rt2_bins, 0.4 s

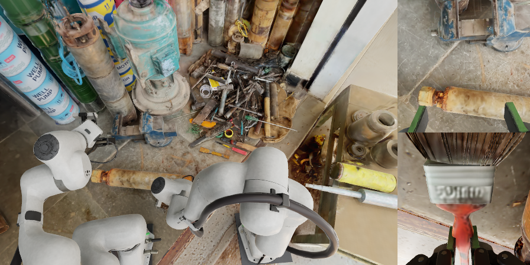R 119 30 57, -11 -29 -95, 97 -25 -3, 14. L 351 365 403, 48 0 -87, 0 -100 -1, 86. Camera -85 -25 1213, 48 -2 -88, -8 -100 -2

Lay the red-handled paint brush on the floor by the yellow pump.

0 128 128 116 128 128 129 254 128 128 128 128 128 128 0
